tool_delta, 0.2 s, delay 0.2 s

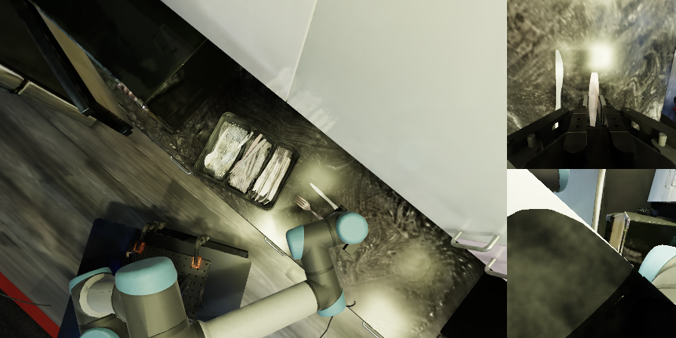R 235 1112 -50, 0 100 0, -62 0 -79, 13. Camera 1207, 0 99 11, 100 0 0

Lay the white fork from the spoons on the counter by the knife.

R518504508500500508487
